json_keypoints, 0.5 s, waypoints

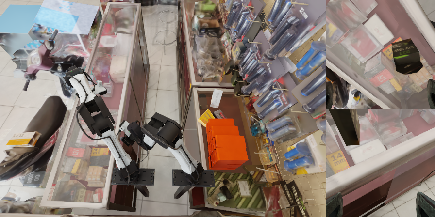R 254 230 125, 41 67 -61, 87 -50 4, 77. L 351 402 281, 1 6 -100, -66 -75 -5, 97. Camera -154 13 1119, 51 0 -86, 2 -100 2
{"right": {"points": [204.2, 149.1, 198.8, 211.6, 254.1, 123.5, 295.9, 205.8, 127.2]}, "left": {"points": [350.3, 394.2, 400.6, 312.8, 357.7, 277.8, 389.7, 445.6, 283.9]}}

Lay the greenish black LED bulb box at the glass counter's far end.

{"right": {"points": [275.3, 0.5, 226.4, 298.3, 79.8, 126.2, 366.0, 7.8, 133.9]}, "left": {"points": [367.4, 351.2, 310.9, 287.1, 320.7, 208.7, 334.9, 427.1, 206.0]}}
